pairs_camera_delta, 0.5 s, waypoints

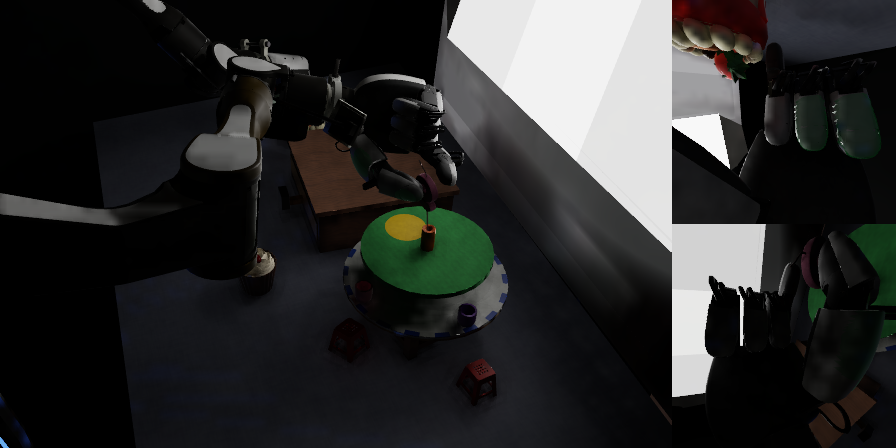R 107 -45 757, 42 89 -18, -87 34 -35, 27, tips 30 100 69, 32 48 74, 19 75 5, 35 73 -7, 50 72 -24. L -57 -177 1204, 77 57 29, 18 -63 76, 82, tips 35 -133 66, 38 -25 72, 19 -76 8, 34 -74 -5, 46 -74 -24. Camera 667, 0 -77 -64

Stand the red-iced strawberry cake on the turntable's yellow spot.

R: position x=-9 y=-22 z=+5 rotation rx=+0.3 ry=-0.1 rz=-0.1 grip=+7 index index_x=+0 index_y=+0 index_z=+0 | L: position x=+11 y=+12 z=+2 rotation rx=-0.4 ry=-0.1 rz=-0.2 grip=+5 thumb thumb_x=+0 thumb_y=+1 thumb_z=+0 index index_x=+0 index_y=+0 index_z=+0
